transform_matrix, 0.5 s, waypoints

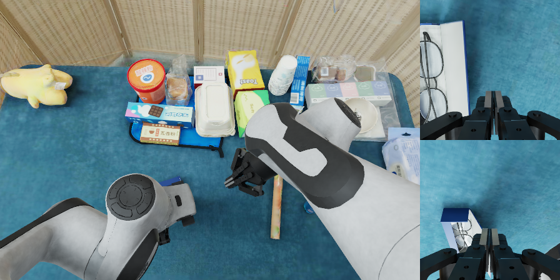R 409 -39 148, -26 52 -81, -90 -44 0, 1. L 298 125 109, 0 0 -100, -91 -42 0, 1. Camera 241 9 840, 37 3 -93, 12 -99 2
right matrix: 0.357 -0.897 -0.259 0.409 -0.730 -0.441 0.522 -0.039 -0.583 0.002 -0.813 0.148; gripper: 0.001
left matrix: 0.421 -0.907 -0.004 0.298 -0.907 -0.421 0.003 0.125 -0.005 0.003 -1.000 0.109; gripper: 0.001

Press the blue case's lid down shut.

right gripper: 0.000
left matrix: 0.437 -0.899 -0.009 0.320 -0.899 -0.437 -0.005 0.141 0.000 0.011 -1.000 0.090; gripper: 0.000
